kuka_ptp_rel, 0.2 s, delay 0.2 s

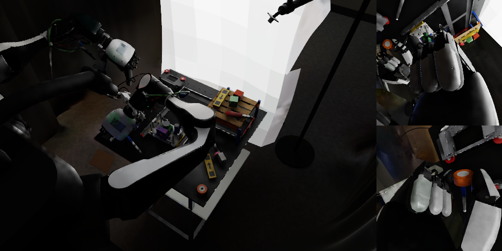R joints -13 -109 87 -131 83 -24, 288 133 46, 13 -3 -99, 95 -30 13, 33, tips 36 100 70, 38 42 76, 23 74 6, 39 72 -7, 54 70 -19. L joints -5 -51 87 -49 72 137, 418 251 154, -58 -12 -81, 37 -92 -13, 75, tips 32 -124 77, 34 -24 81, 19 -74 13, 34 -73 -1, 49 -73 -14. Camera -164 -429 899, 55 34 -77, 53 -85 0

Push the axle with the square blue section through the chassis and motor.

R: PTP_REL {A1 1.78, A2 2.71, A3 0.01, A4 1.16, A5 -0.49, A6 2.63}
R: GRIP(0.0)
L: GRIP(81.1)
